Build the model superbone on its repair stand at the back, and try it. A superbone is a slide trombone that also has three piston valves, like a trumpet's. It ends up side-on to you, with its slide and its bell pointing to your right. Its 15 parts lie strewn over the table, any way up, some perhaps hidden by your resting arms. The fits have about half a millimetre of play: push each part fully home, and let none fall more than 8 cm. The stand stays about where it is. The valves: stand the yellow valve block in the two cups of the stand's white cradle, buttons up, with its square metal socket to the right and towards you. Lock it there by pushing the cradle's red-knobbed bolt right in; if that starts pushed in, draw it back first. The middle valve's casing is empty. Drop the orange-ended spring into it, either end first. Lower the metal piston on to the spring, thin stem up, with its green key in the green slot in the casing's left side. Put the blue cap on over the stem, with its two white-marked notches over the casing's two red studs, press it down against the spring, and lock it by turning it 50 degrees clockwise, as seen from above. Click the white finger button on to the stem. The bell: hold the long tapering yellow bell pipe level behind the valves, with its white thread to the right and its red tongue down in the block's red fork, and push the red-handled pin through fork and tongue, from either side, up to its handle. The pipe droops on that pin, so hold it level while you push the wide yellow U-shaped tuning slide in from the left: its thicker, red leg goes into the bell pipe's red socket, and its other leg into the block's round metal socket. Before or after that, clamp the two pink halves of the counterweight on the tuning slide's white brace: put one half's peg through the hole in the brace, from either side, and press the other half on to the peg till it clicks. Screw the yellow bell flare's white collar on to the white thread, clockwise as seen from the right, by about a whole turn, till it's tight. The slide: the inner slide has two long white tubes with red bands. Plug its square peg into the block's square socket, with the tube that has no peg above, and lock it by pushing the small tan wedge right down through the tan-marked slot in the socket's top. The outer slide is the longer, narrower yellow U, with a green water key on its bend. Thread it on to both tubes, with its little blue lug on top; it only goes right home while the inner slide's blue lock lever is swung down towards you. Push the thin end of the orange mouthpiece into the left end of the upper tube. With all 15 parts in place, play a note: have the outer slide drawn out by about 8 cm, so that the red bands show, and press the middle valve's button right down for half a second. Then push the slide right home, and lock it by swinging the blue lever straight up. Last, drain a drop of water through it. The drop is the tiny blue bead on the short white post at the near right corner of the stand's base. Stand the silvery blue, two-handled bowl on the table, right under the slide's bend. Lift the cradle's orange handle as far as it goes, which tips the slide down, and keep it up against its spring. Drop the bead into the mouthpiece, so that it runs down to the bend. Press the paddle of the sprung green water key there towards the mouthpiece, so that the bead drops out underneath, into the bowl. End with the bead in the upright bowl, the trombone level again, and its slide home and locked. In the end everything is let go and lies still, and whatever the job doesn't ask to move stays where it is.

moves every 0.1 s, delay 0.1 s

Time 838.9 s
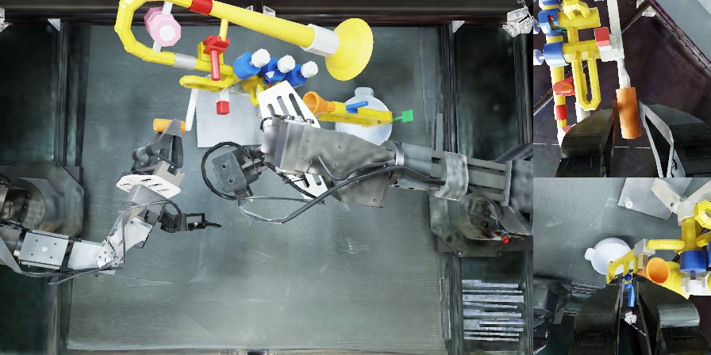C586 R518644278509597521460485590006 L468646284533529590437578498018

R499490519492519510500
R499492520492518510500
R498495521493516509500
R498497521494514508500
R497497513497508506500
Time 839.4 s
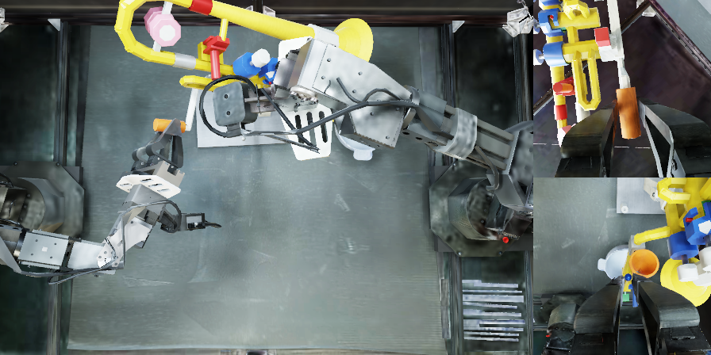C586 R519643286504600509484492598006 L468646284533529590437578498018

R497498510498506505500
R498500509499505505500
R498501510499504504500
R501502508499503503500
R503503505499502502500
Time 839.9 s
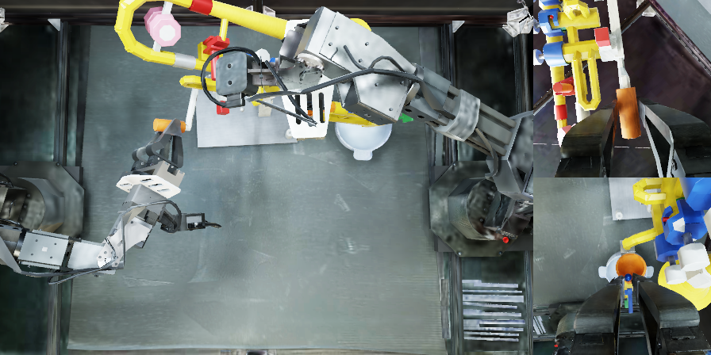C586 R518644292500600506494494600006 L468646284533529590437578498018

R502502503
R502500501
R503499501
R503497500500501503500
R503496500500501503500
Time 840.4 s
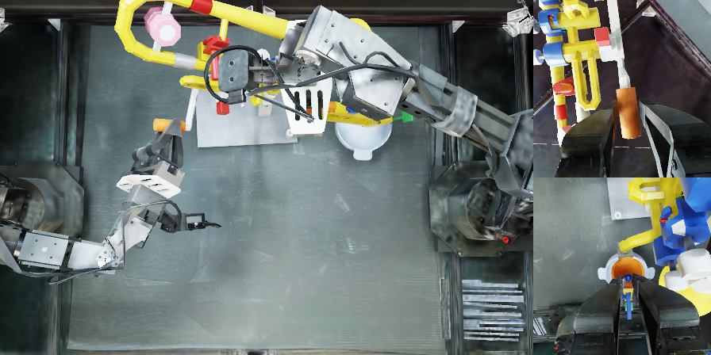C586 R519648292501600504494496600006 L468646284533529590437578498018

R503494500501500503500
R502493500501500503500
R501492500501501503500
R501492500501500503500
R501492500
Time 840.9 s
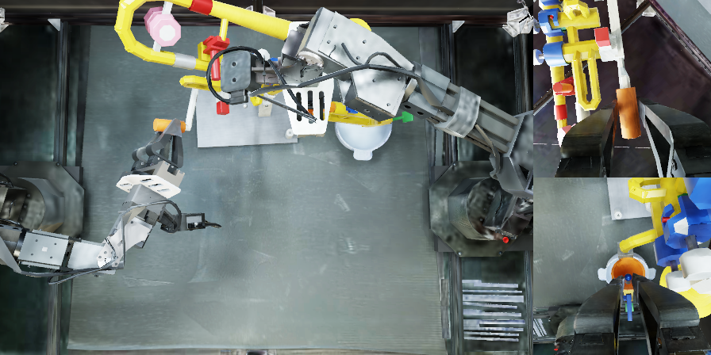C586 R519649292500600504495496600006 L468646284533529590437578498018

R501492500
R501492500
R501492500
R501492500
R501492500
R501492500
R501492500
R501492500
R501494500
R501496500
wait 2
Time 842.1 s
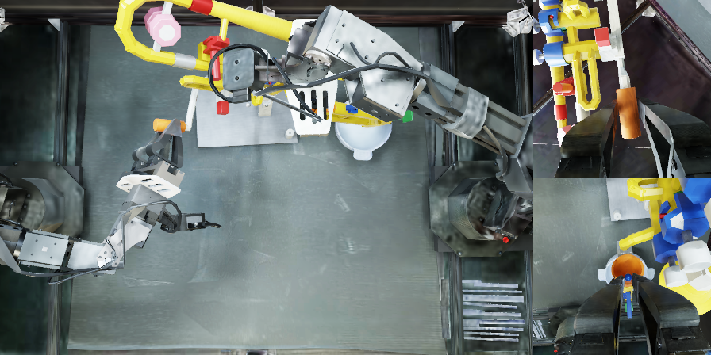C586 R520647292498600505495495600006 L468646284533529590437578498018

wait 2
R502502501
R504504501499500501500
R504504501
R504503501
R504503501
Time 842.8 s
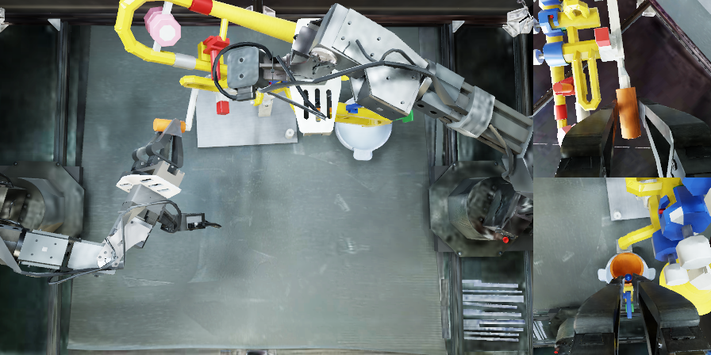C586 R521648293497600504496496600006 L468646284533529590437578498018

R503504500
R503504501499500501500
R502503500
hold
hold
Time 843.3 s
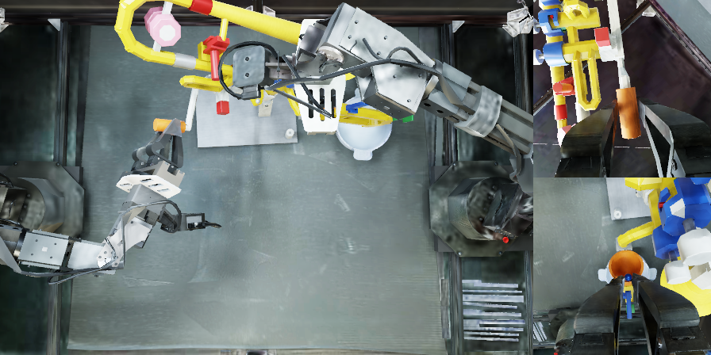C586 R522648293496600504496496600006 L468646284533529590437578498018

hold
hold
R500501500500499499514
R499501500500499499506
hold
hold
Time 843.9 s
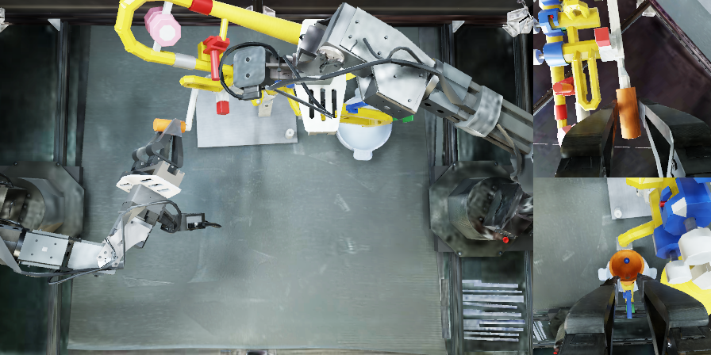C586 R522649293497600503496497600012 L468646284533529590437578498018

hold
hold
R498501500
hold
hold
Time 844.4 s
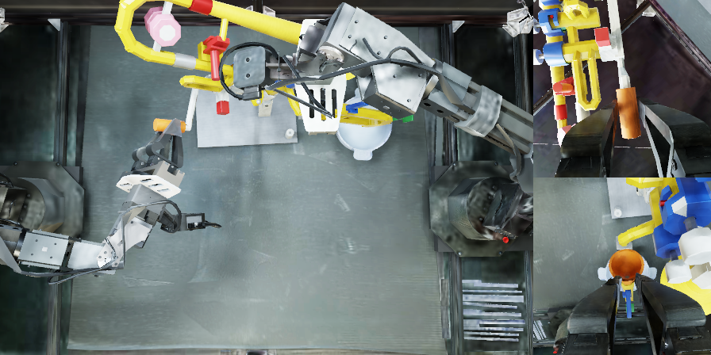C586 R523649293497600503496497600012 L468646284533529590437578498018

hold
hold
hold
hold
hold
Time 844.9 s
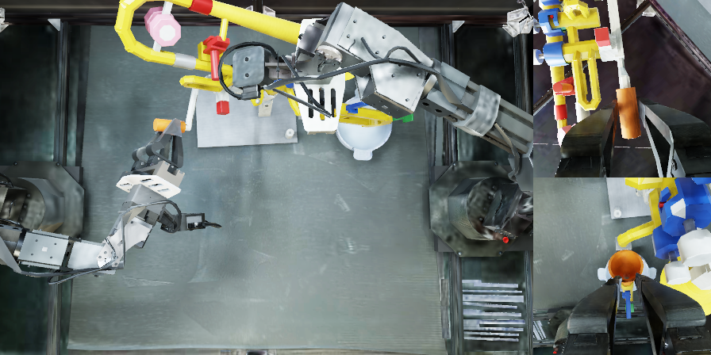C586 R522649293497600503496496600012 L468646284533529590437578498018

hold
R498493500 L499500500
R495486500 L499501500500500499490
R503486503498498502500 L498502500
R513490505496496504500 L498502500500500498490
R526497508493495506500 L498502500
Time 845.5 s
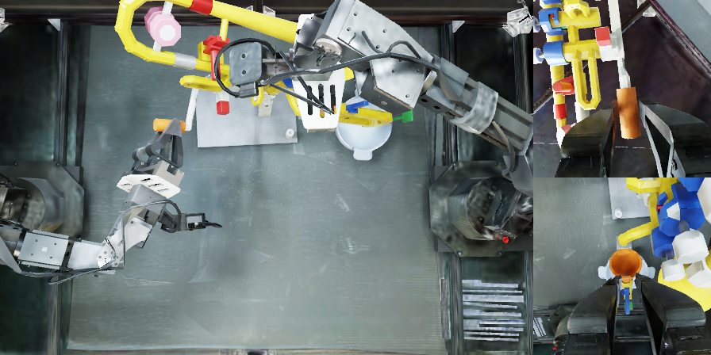C586 R522646293496600502493498600012 L468646284533529590438579497018

R538500512493496508500 L498503500
R538504510493497508500 L498503500
R538508506494497509500 L498503500
R538511502494497510500 L497503500
R540512501495497511500 L497504500
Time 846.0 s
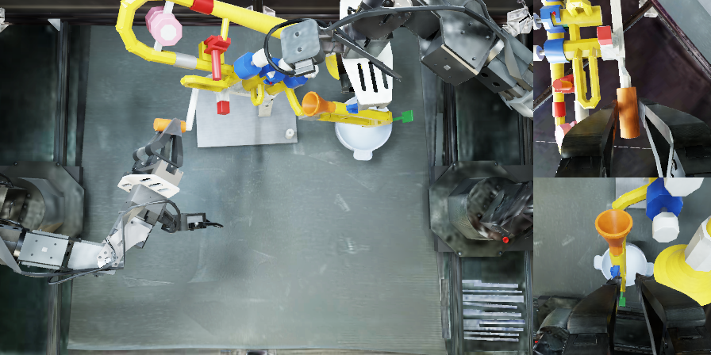C586 R536647298485599491484506599012 L468646284533528590440580497018

R527509500496499508500 L497504500
R527512499497501508488 L498503500
R530517496498500510488 L497504500
R536519496498501512500 L497503500
R526514498498502508500 L497503500
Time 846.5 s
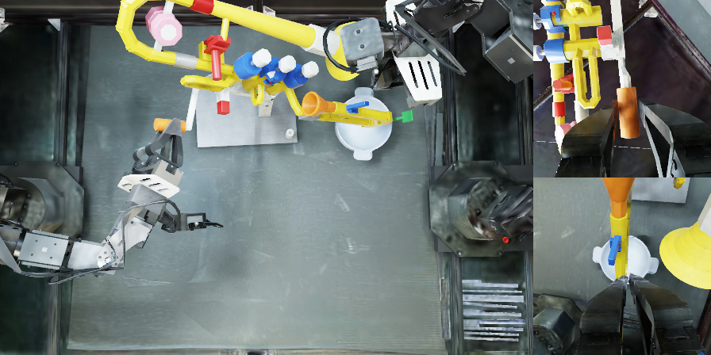C586 R552652299469594487479507598000 L468646284533528590440580497018

R524517496499503508500 L497503500
R526523492500502510500 L498504500
R532526493501504512500 L497503500
R523519496500504508500 L497503500
R521522494501505507500 L498504500
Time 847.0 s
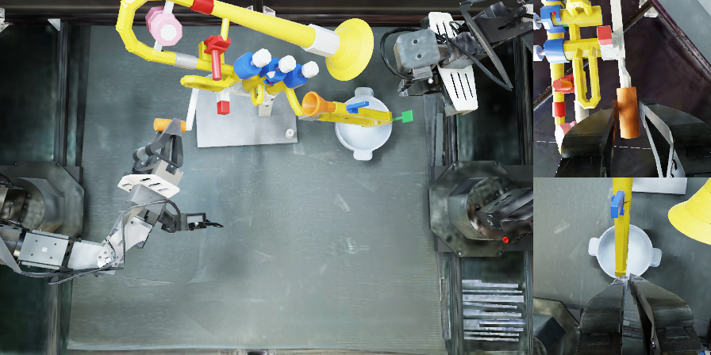C586 R563658299457590490481502598000 L468645284533528590440580497018

R522528491502504509500 L498504500
R528532492504507510500 L497503500
R520524495501506507500 L497503500
R517526493502507506500 L497503500
R518531491503507506500 L498504500
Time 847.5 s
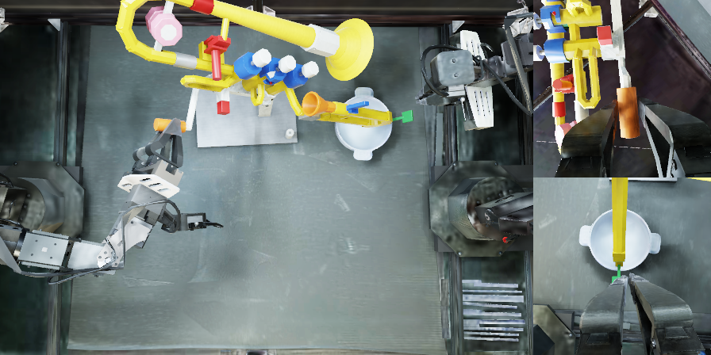C586 R572667297446584499487493599000 L468645284533528590440580497018

R521535492504509507500 L497503500
R520536494504510506500 L497503500
R516534494503509505500 L498504500
R512529494502508504500 L498504500
R507526495500506503500 L497503500
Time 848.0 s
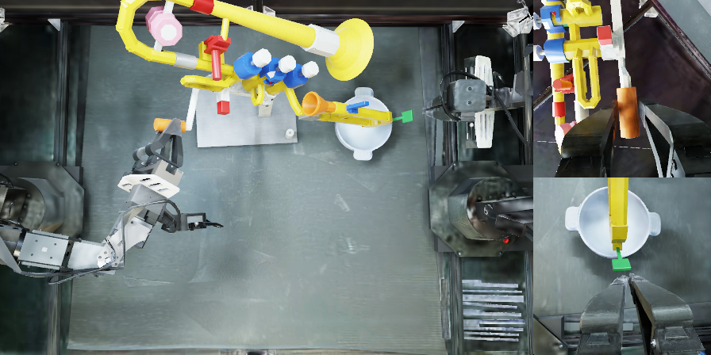C586 R581679296440579514497481598000 L468645284533528590440580497018

R502524496499505502500 L498504500
R500520496498503502500 L498504500
R497518496497502501500 L498504500
R495516495496502501500 L497503500
R494515495495502501500 L497503500
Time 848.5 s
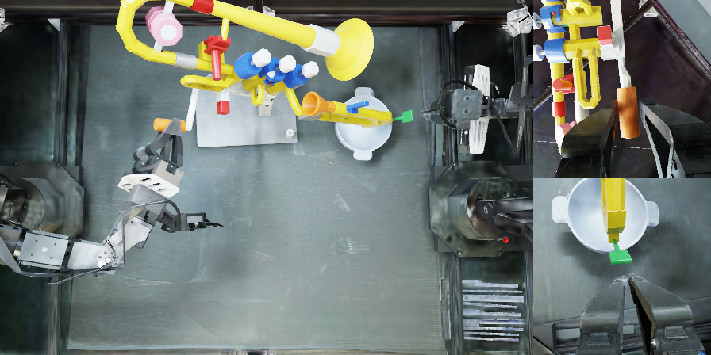C586 R582685297439577520502477597000 L468645284533528590440580497018

R495513494495500501500 L498504500
R495513494496500500500 L497503500
R495514494496500500500 L497503500
R494514493496500500500 L497503500
R495513493495500501500 L497503500
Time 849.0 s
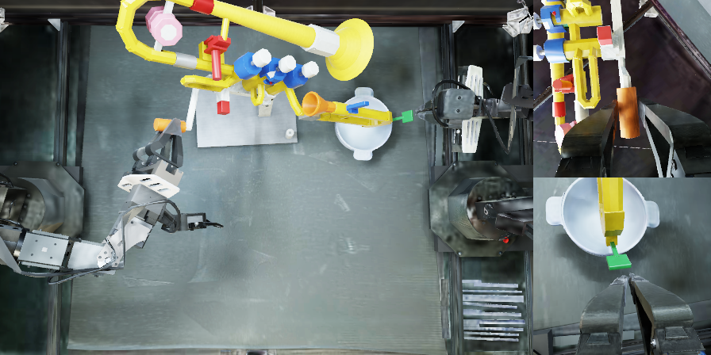C586 R580687297439577520503477597000 L469645284533528590440580497018

R496511492495500501500 L498504500
R497509492496500501500 L498504500
R498508492496500500500 L497503500
R499508492496500500500 L497503500
R499508493496500500500 L498504500
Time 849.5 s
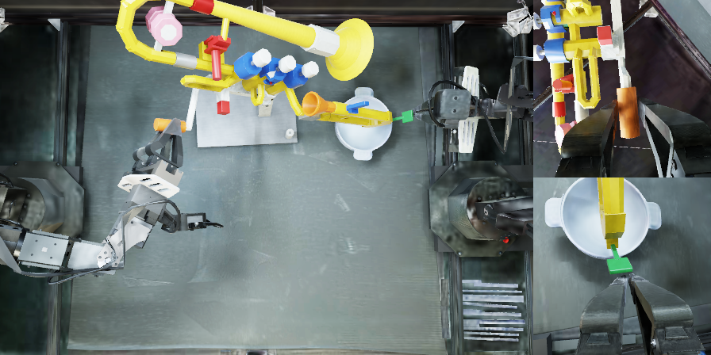C586 R579688297439577520503477597000 L469645284533528590440580497018

R499507493496501500500 L497503500
R499507493496501500500 L497504500
R499507493496500500500 L498504500
R499508493496500500500 L498504500
R499508492496500501500 L497503500
R499508492496500501500 L497503500
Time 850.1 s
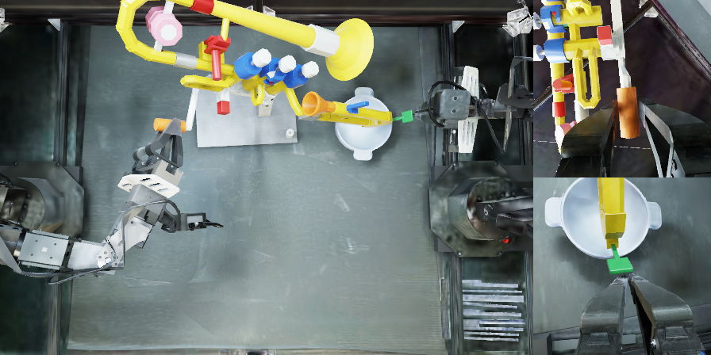C586 R579688297439577520502477597000 L469645284533528590440580497018

R499507493496501500500 L498504500
R500508493495501500500 L498504500
R499507492495501500500 L497503500
R499507493496501500500 L497503500
R499507493496501501500 L497503500
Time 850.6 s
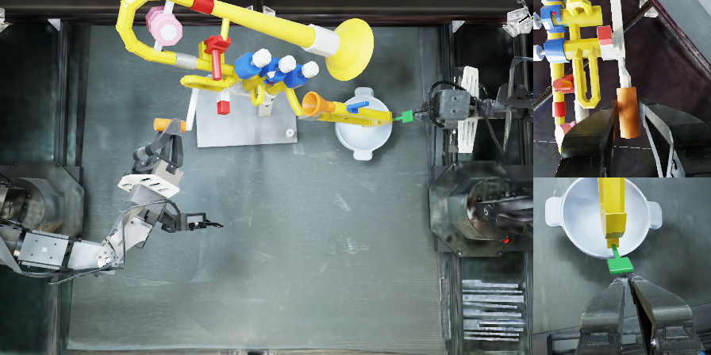C586 R579688297439577520503477597000 L469645284533528590440580497018

R499507493496500501500 L497503500
R499507493496500500500 L498504500
R500508493496501500500 L498503500
R499507493496501500500 L498503500
R499507493496501501500 L498503499
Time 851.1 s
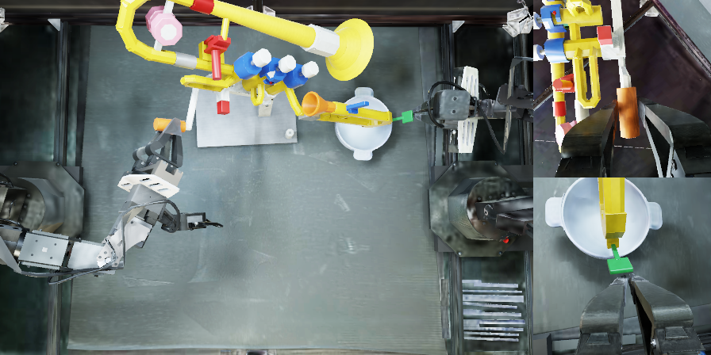C586 R579688297439577520503477597000 L468645284533528590440580498018

R499507493496501501500 L498503499
R499508492496501500500 L498503499
R500508492496501500500 L498503499
R500507493496500500500 L498503500
R499507493495500500500 L498503500
R499507493495500500500 L498503500
R499507493496501501500 L498502500
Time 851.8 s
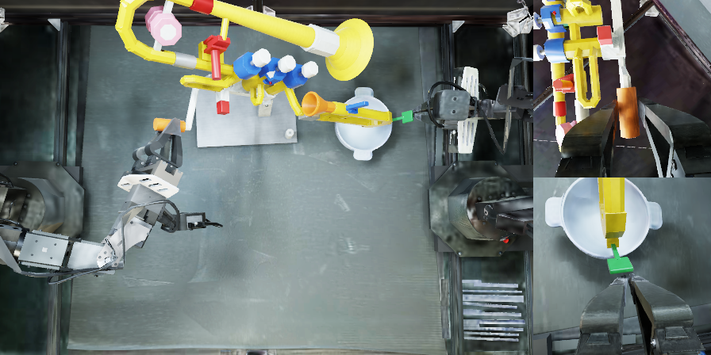C586 R579688297439577520502477597000 L468646284534528590440580498018

R499507494496501501500 L499503500
R499507494496501500500 L499503500
R500506494496501500500 L499503500
R500507493496500500500 L499502499
R499507493496501501500 L499503500
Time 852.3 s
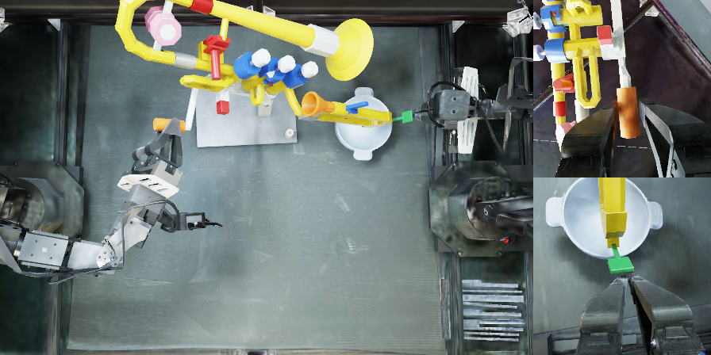C586 R579688297439577520502477597000 L468646284534527590440580498018

R499507494496501500500 L499502499
R499506494496501500500 L499502499
R499507493496500500500 L499502499
R499507493496500501500 L499502499
R499507493496500501500 L499502499
R499507493496501500500 L499502499
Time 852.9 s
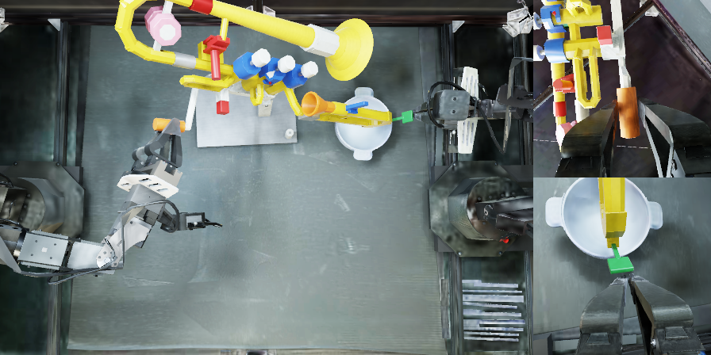C586 R579688297439577520502477597000 L468646284534527590440580498018

R500507494496501500500 L499502499
R500507494496501500500 L499502500
R499507493496501501500 L499502500
R499507493496501500500
R494506491495501501500
R489505488495501501500
R486501488495501501500
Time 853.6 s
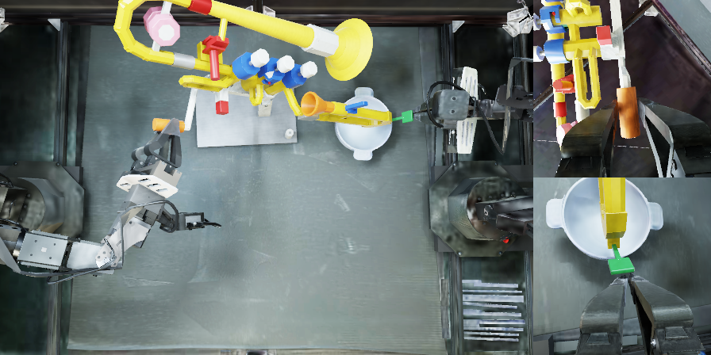C586 R579688297439577519503478597000 L468646284534528590439580498018

R487498490496501501500
R488498492496500501500
R489496495
R490497497
R491498498
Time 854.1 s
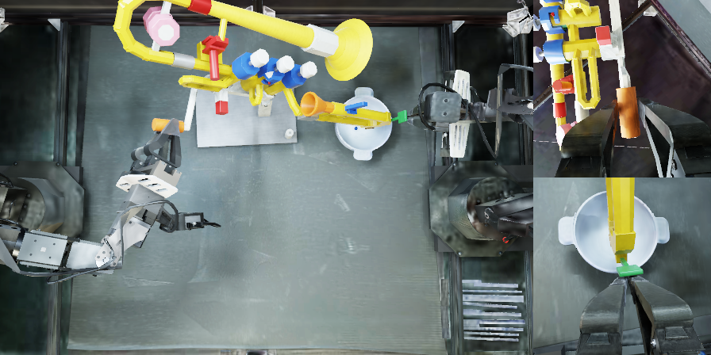C586 R574686294439577518504480598000 L468646284533528590439579498018

R492499498
R493500498
R495501497
R496502498
R497502498
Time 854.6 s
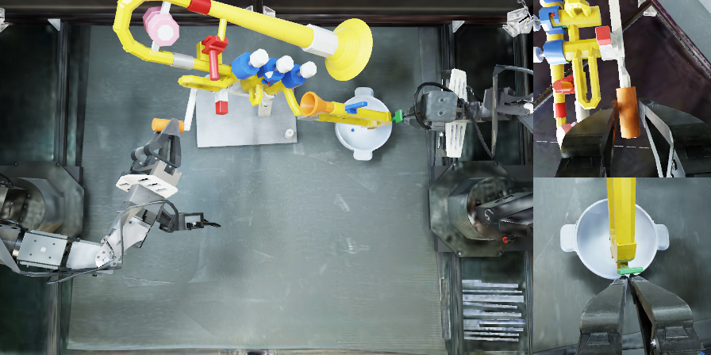C586 R572685294439577518503480598000 L468646284533528590439579498018

R497502498
R498503497
R498503497
R497503497
R497502498
R498503497
R497503497
R497503497
R497503497
R498503497
R498503497
R498502497
R498503497
R498502497
R498502497
R498503497
R498502497
R498503497
R498503497
R498502497
R498503497
R498503497
R498502497
R498502497
R498502498
R498502497
R498503497
R498502497
R497502498
R498503497
R505498497
R511493496
R514492502498502500500
R513494508498504499500
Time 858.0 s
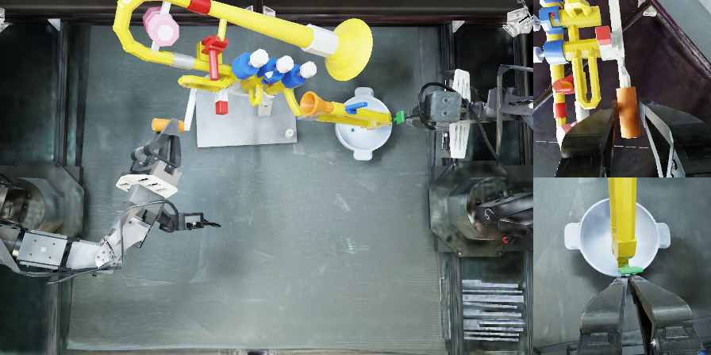C586 R575683294439577517504482598000 L468646284533528590439579498018

R509502518498506498500
R506508526497507497500
R504514530495508497540
R504515530495509497540
R504513526496508497529
